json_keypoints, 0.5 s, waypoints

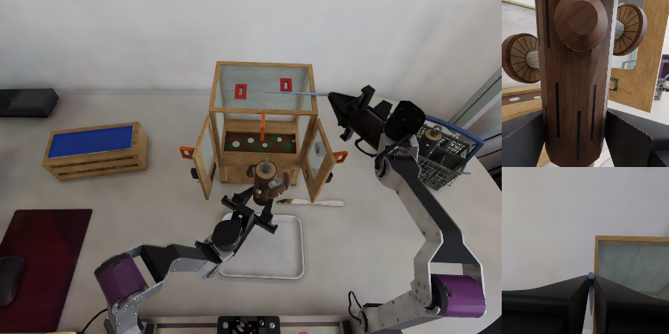R 504 -212 369, 82 57 -1, 0 -1 -100, 6. L 340 -47 169, 84 -54 -3, -54 -84 -1, 51. Camera 5 1 848, 52 -1 -85, -1 -100 1
{"right": {"points": [404.9, -279.9, 370.4, 503.9, -211.9, 382.3, 503.8, -212.1, 356.5]}, "left": {"points": [238.5, 17.4, 172.1, 320.5, -77.2, 168.3, 358.9, -16.9, 169.2]}}

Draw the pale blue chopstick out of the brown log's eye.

{"right": {"points": [405.0, -279.8, 370.5, 503.9, -211.4, 402.7, 503.7, -212.1, 336.3]}, "left": {"points": [230.5, 24.7, 162.9, 323.7, -51.4, 150.4, 339.8, -25.8, 150.7]}}
